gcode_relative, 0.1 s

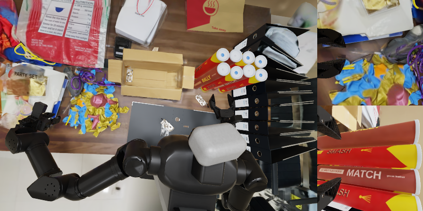R 372 -229 215, 95 15 -28, 16 -99 0, 92. L 84 733 89, 29 -9 -95, -31 -95 -1, 28. Camera 150 249 1158, 9 -12 -99, 15 -98 13

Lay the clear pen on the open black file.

T2 G91 G1 X10.6 Y-9.0 Z-11.4 A-0.1 B0.1 C6.4 S23.9
